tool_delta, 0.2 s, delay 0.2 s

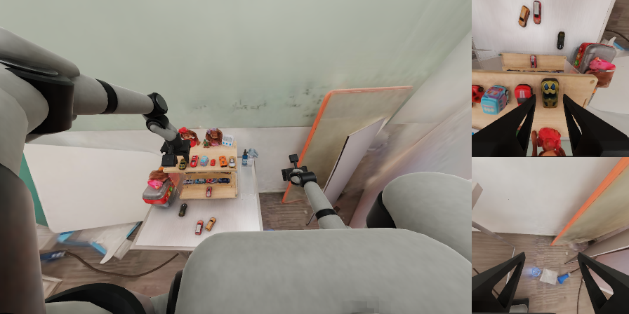R 342 629 520, 14 68 72, 98 -22 2, 89. L -237 415 406, 0 100 0, -100 0 -7, 46. Base. Camera 693, 0 69 72, 100 0 0

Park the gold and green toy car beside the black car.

R500500500 L501501511500500500501 B500500500
